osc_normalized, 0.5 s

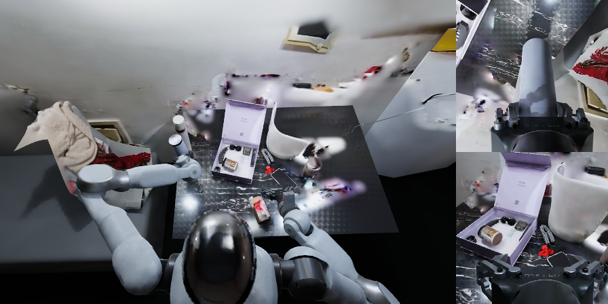R 426 -218 193, 82 13 -56, 16 -99 0, 102. L 602 230 169, 68 24 -69, -42 90 -10, 63. Camera -84 -23 1309, 52 1 -85, 0 -100 -2

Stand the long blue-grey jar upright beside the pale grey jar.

[0.000, 0.000, 0.000, 0.000, 0.000, 0.000, -1.00, 0.102, 0.017, -0.079, 0.146, -0.027, -0.055, 0.57]
